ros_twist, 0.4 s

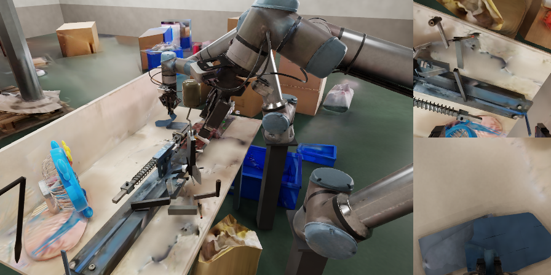R 588 -413 85, 3 -1 -100, 92 -39 3, 10. L 376 361 414, 47 -1 -88, 0 100 -1, 87. Camera 350 918 717, 2 -86 -51, -100 -3 1

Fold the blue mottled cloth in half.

right_twist: {linear: {x: -0.022, y: 0.002, z: 0.055}, angular: {x: -0.08, y: -0.20, z: 0.06}}
right_gripper: {position: 0.000}
left_twist: {linear: {x: 0.000, y: 0.000, z: 0.000}, angular: {x: 0.00, y: 0.00, z: 0.00}}
left_gripper: {position: 0.087}
